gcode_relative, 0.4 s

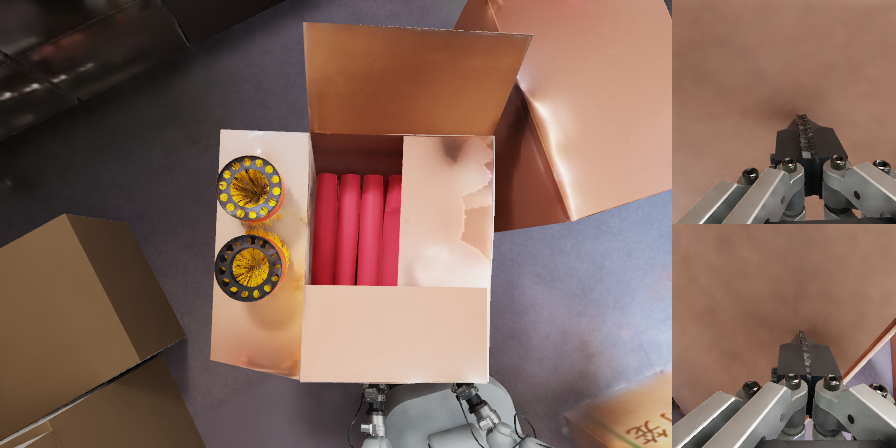R 266 -27 424, 89 26 -37, 39 -86 33, 0. L 328 219 422, 89 -26 -37, -10 -91 41, 0. Camera 723 268 1794, 8 -2 -100, -24 -97 0

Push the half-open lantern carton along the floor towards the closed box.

T1 G91 G1 X-5.4 Y4.5 Z-0.3 A1.0 B0.7 C2.9 S0.0
T2 G91 G1 X0.4 Y0.8 Z-0.3 A0.6 B-0.4 C13.1 S0.0
